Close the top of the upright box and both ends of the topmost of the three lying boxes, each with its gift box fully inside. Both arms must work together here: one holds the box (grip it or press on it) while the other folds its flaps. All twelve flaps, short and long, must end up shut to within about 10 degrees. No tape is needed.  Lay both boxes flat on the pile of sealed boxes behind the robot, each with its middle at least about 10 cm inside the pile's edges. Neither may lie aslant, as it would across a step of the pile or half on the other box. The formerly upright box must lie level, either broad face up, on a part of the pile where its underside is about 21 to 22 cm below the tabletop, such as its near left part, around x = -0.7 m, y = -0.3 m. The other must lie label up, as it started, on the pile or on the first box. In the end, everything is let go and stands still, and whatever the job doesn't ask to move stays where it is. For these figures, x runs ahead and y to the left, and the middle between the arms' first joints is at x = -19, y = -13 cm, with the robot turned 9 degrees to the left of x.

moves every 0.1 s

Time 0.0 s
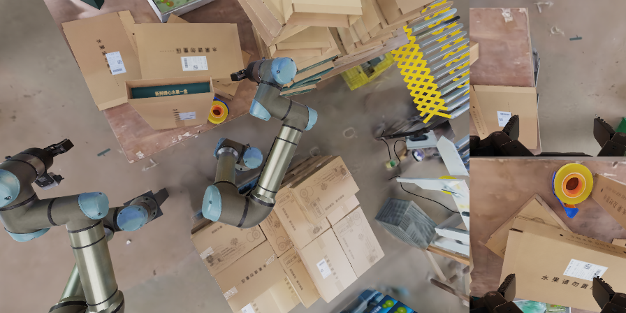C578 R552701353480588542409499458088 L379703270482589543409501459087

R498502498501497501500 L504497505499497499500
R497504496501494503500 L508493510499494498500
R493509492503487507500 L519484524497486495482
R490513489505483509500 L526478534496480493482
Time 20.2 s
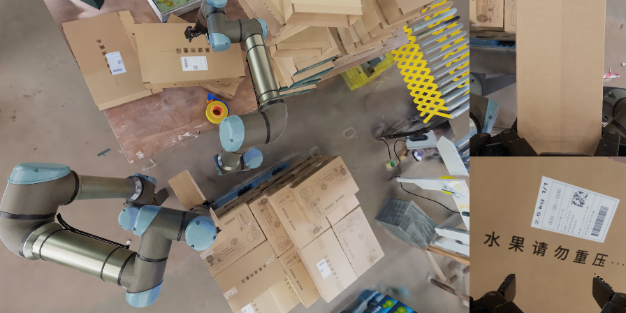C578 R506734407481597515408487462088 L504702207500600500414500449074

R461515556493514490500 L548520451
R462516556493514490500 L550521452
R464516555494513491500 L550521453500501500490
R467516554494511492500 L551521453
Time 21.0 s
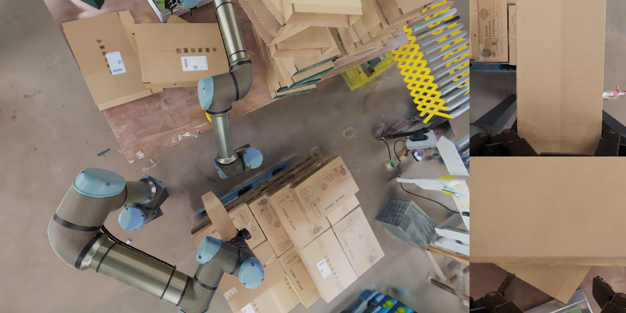C578 R486744445499600505401500486088 L539717172500600500412500452074

R499507511 L551520453500502500490
R500504505 L550521453
R501502500 L551520453500502500490
R501502500 L550520454
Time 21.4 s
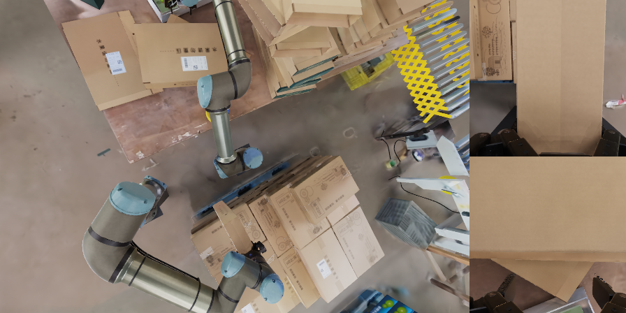C578 R486746447499600505401500486088 L560725152500600500411500454074

L551520454500502500490
L551521454
L550520454500502500490
L549520454
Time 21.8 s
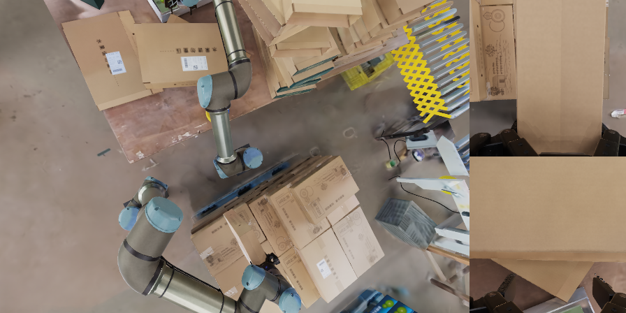C578 R486745447499600505401500486088 L576731137500600500410500456074

L544518459
L540516464500501500490
L530513472
L525511476
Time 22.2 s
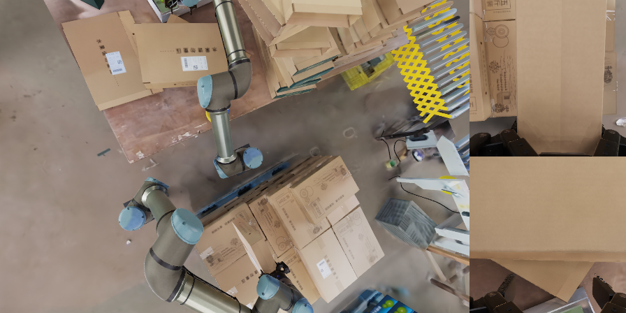C578 R486746447499600505401500486088 L591738122500600500410500457074

L516507485
L511505490
L504502496
L502501498
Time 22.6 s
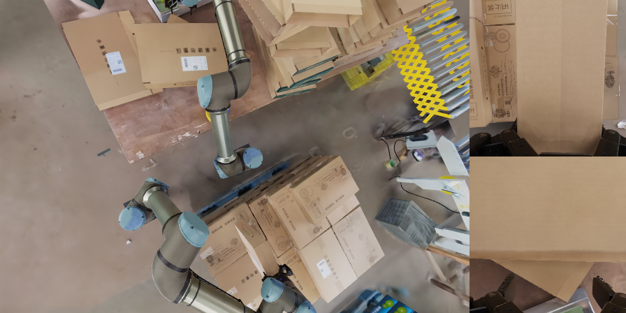C578 R486746447499600505401500486088 L595740119500600500410500457074

hold
hold
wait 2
R500506500 L502501498500501499490
R500512500 L504503495501501498490
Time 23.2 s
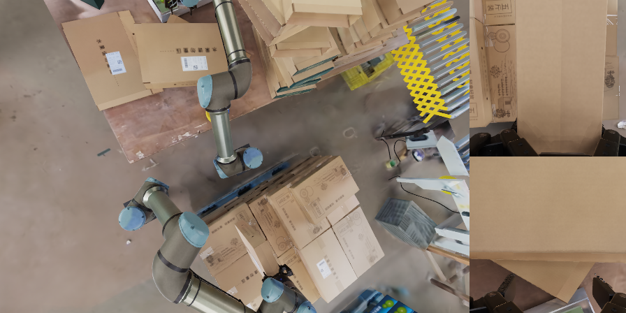C578 R486747447499600505401500486088 L595740118501600500409501458074

R500523500 L510507486502501495490
R500527500 L514511480503500493490
R500532500 L521514471503500489490
R501532500 L525517467504500487490
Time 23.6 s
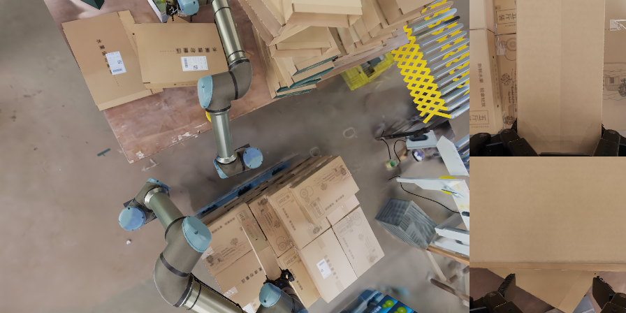C578 R486758447499600505401500486088 L601743110511599504410511458074

R501520496 L526520463505500486490
R502508491 L525520463506500486490
R501498488 L510519470505500488490
R501497488 L495518476504501489490
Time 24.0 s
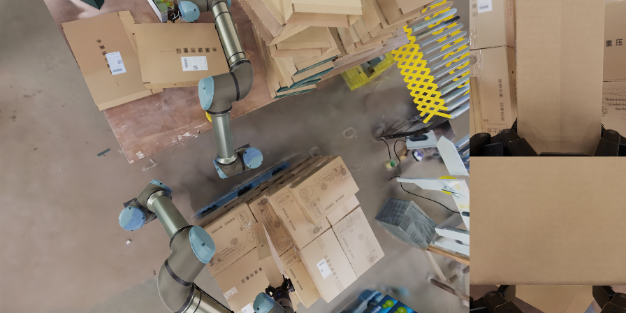C578 R487763444499600504401500486088 L607751098527596510413528460074

R501497488 L479519484504501491490
R501497488 L475515485503500491490
R501498487 L470516486503500491490
R500498488 L467518484503500490490
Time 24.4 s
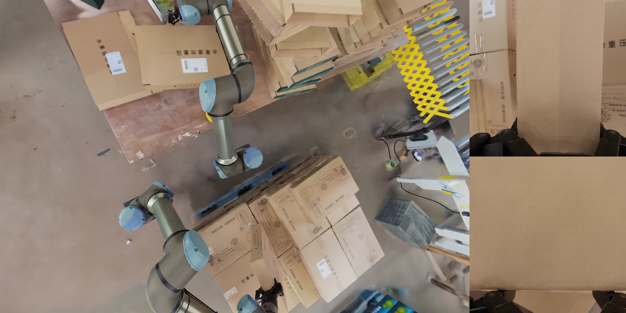C578 R488762440499600505401500486088 L598757092538592513417540461075

R499492496 L459523481505501489490
R498485503 L453526480506500488490
R498462502 L450529480507500488490
R500447496 L450530481506500487490
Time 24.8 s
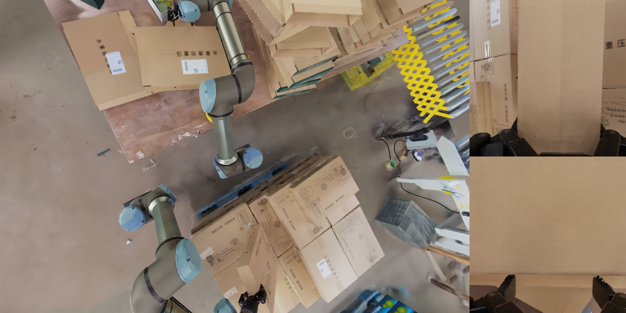C578 R488758440499600505401500486088 L583764084550585517423553464074

R505445481505506507500 L452533481506500487490
R508454470510512513500 L453534481506501487490
R513466458514518519500 L455536480507501487490
R513469457514519521500 L455537480507501487490
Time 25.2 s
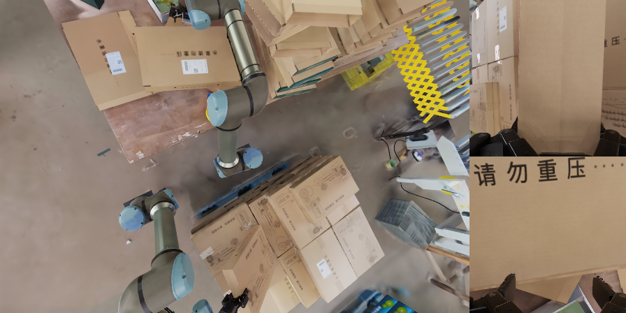C578 R491740429485597518401484500088 L564777076566572522435569470074

R515472455515520522500 L457540480506501487490
R515472455515520522500 L459541481506501486490
R515473455515520522500 L462544482506501486490
R514474454515520522500 L463545483507501485490
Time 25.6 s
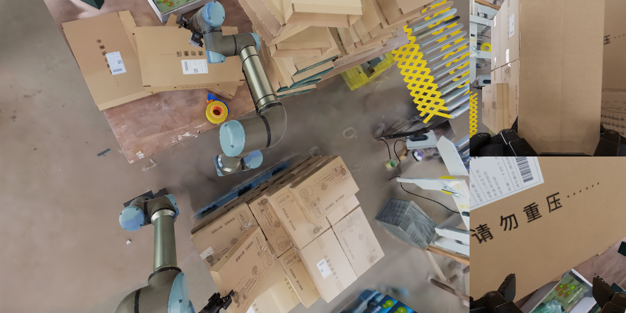C578 R496731412467584542412456518088 L549792069578557526448582475074

R513479452515520522500 L467548485507501485490
R511484449515520522500 L468550486507501485490
R509492444515519522500 L472552488507502485490
R507497441515519522500 L474553488507502485490
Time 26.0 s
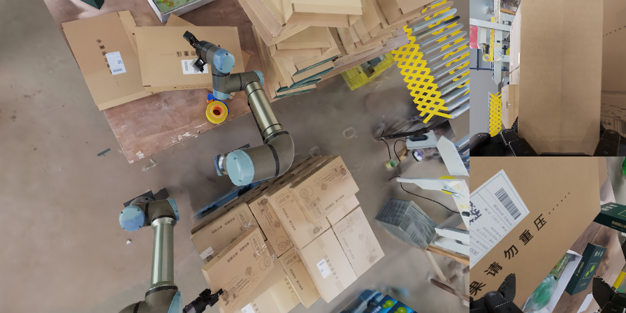C578 R499726393460563566434430527088 L538809064587540529464592483074

R505505436515519522500 L477555489507502485490
R503510435514519522500 L479555490507501486490
R502514433514519521500 L483552493507501487490
R502514432514519521500 L485549494507501488490
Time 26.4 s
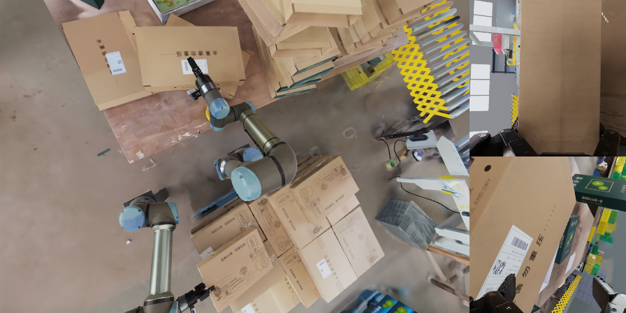C578 R500730370465538585462411524088 L531829060593521530481598490074

R502519437514519520500 L488545496506502488490
R502524444513517520500 L490543497506502489490
R501542467510514516500 L493536498505501491490
R501556486508511513500 L495530499504501493490
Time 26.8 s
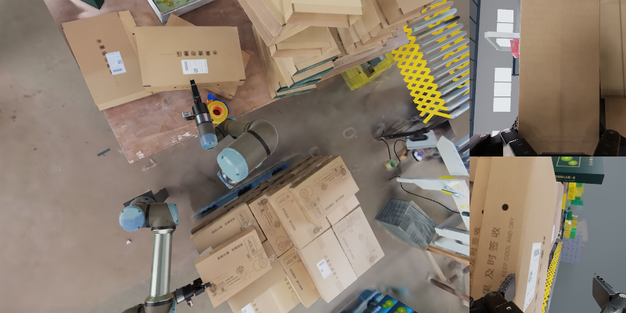C578 R500738352476518595486402515088 L528842059595508529493600496074

R500561502506509509500 L497523500503501495490
R499556503506508509500 L497521501503501496490
R499539504504505506500 L498516501503500497490
R499527502502503504500 L498513502503500497490
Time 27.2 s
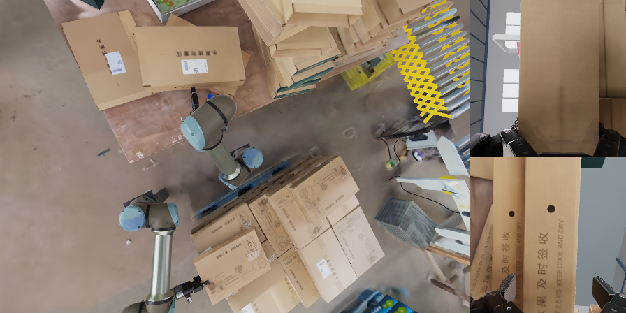C578 R500759353485509598498400509088 L527850058596501529499600499074

R500510501 L499507502502500498514
R500504501 L499504502501500499513
L499502502501500500513
L499502502501500500508
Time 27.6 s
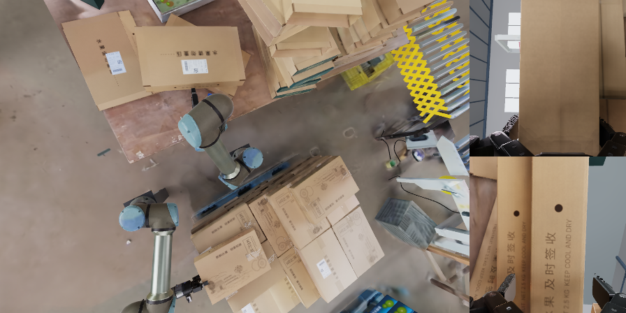C578 R500761354485509599498400508088 L526850058596500529500600499087

L500502503
L500502503
L500502503
hold
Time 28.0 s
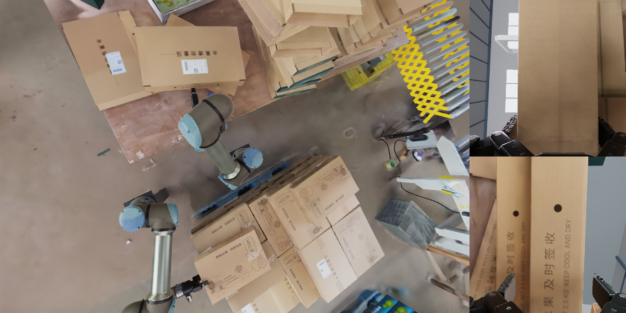C578 R500761354485508599499400508088 L526851059596500529500600500087

hold
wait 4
L494500497
L488500494
L477500488
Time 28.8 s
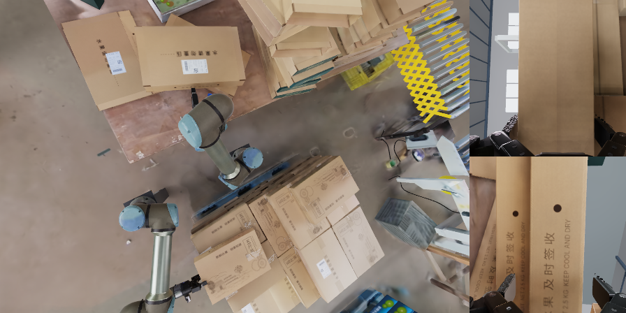C578 R500761354485508599499400508088 L524851058596500529500600500087

L471499485
L468497484
L470496485499500502500
L476484488498500507500
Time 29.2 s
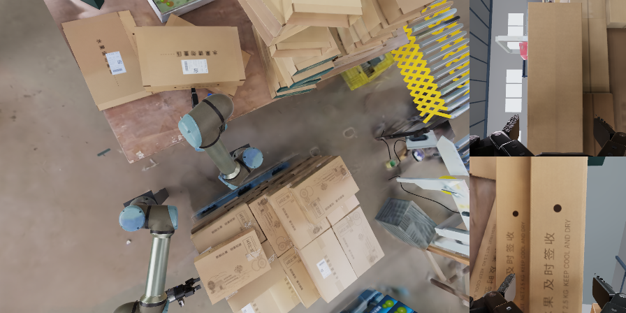C578 R500761354485508599499400508088 L513850053596501529499600500087

L482471490496500513500
L487456491494500518500
L488453492493500520500
L487445492492500523500
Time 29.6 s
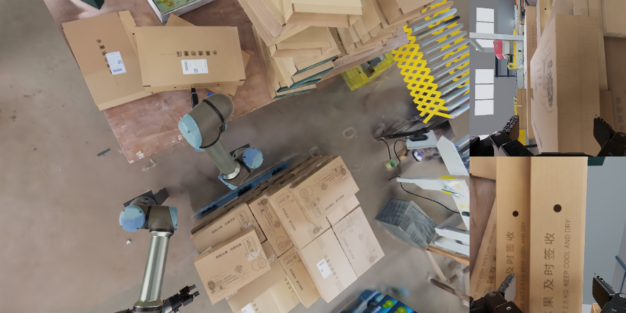C578 R500761354485508599499400508088 L508836051593524528477597493087

L487440493492501525500
L488436496491500526500
L490436500491500526500
L493438509491499525500
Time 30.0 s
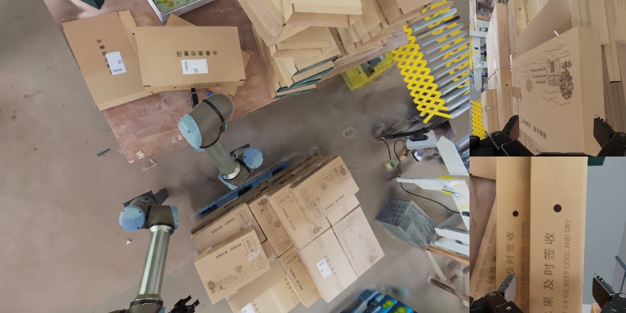C578 R500761354485508599499400508088 L503814050579556524447583484087

L497441518491499524500
L502447532492498521500
L506451540492498519500
L509454550493497516500
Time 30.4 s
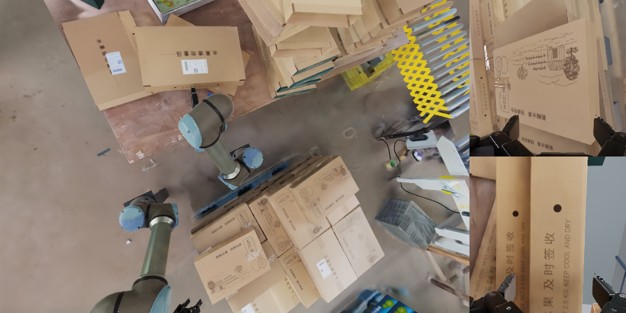C578 R500761354485508599499400508088 L504796062561577520427564475087

L511456554493497516500
L512457556494497515500
L513457556494497515500
L513457556494497515500
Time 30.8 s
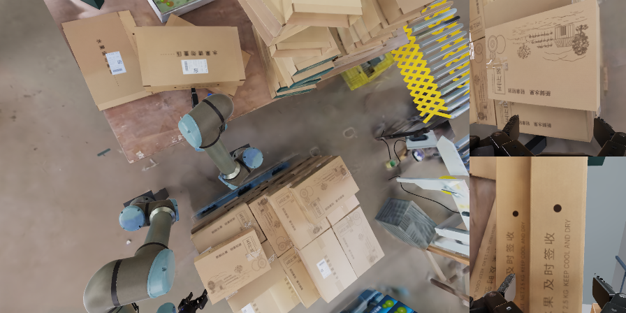C578 R500761354485508599499400508088 L509780082544588516418547468087

L512458557493497515500
L512458556493497515500
L512458557493497515500
L511461552494497514500
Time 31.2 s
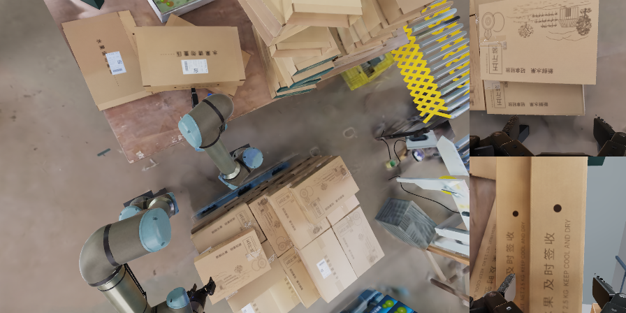C578 R500761354485508599499400508088 L514766103525596510412527462087

L510464547495497513500
L507474532496498509500
L505481522497499506500
L502492509
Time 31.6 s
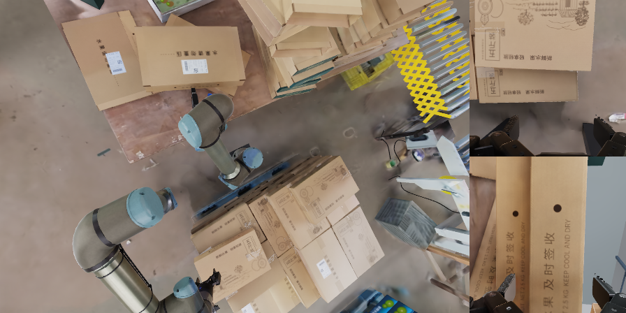C578 R500761354485508599499400508088 L516757114514599506410515459087

L501495504
hold
hold
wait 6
R498500507
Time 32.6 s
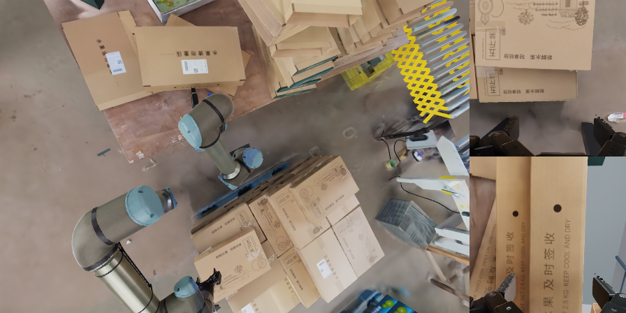C578 R500761354485508599499400508088 L516757115514599506410515459087

R497500513
R496500521500501500500
R496500522
R496499522
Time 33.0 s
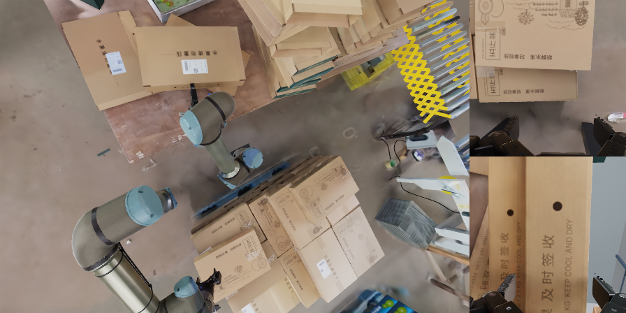C578 R499761361486508599499400508088 L516756115514599506410515459087

R496499520
R497500520
R497500520
R498501518
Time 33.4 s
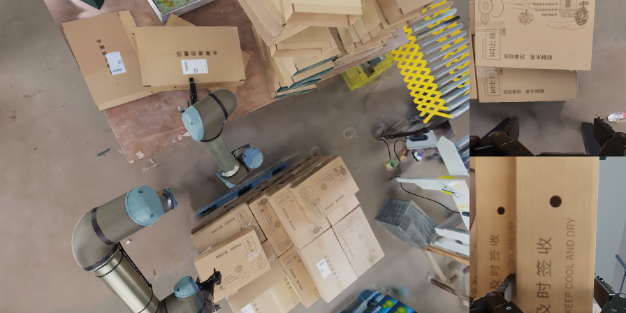C578 R498761368486508599499400508088 L516756115514599506410515459087

R497501516
R498501509500500500463
R499501504500500500463
R500501500500500500464
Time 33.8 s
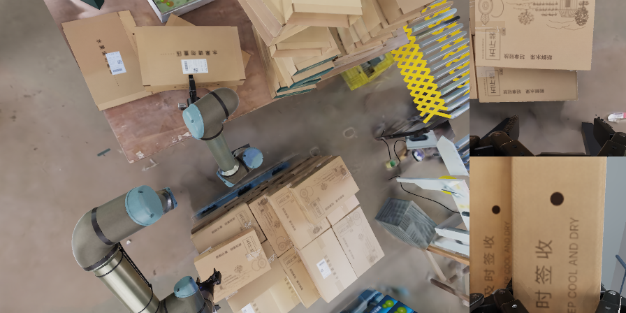C578 R497761371486508599499400508076 L516756115514599506410515459087

R500500500500500500475
R501500500500500500475
R500500500500500500475
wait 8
R500496501 L500497507500499500500
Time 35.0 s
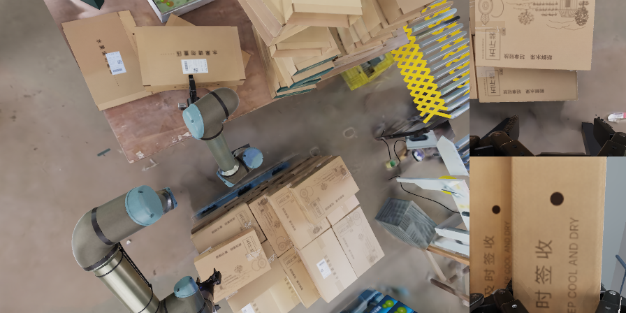C578 R497761371486508599499400508076 L516756115514599506410515459087

R500492501 L499494513500497500500
R499484502 L498487532499493501500
R498478503500501500490 L496483545499490502500
R492477501497503500476 L495475563498487503500
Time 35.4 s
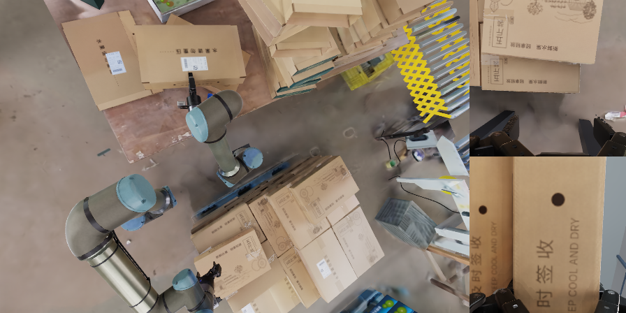C578 R497756372487510599498400509074 L516751127512599506414513451087

R487479499495504500476 L493472570498486503500
R483480497494505500477 L493469577497485503500
R483481498494505500490 L493469577497484502500
R484479499492505499490 L494469577497484502500
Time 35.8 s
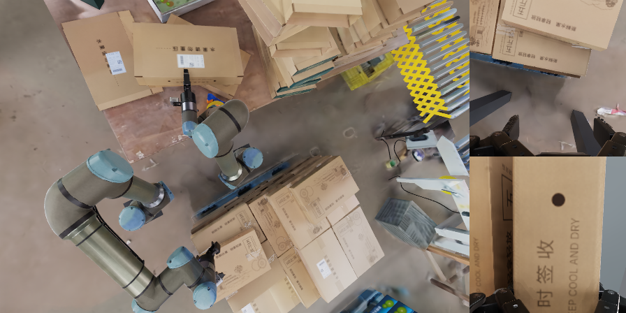C578 R491750371494518598499402518074 L514740154508600505425509435087

R486476502491504500490 L494468576497484503500
R492469509487502499490 L493469576497485503500
R496463515484500500490 L493469575498484503500
R499459520482499499490 L490472574498483501500
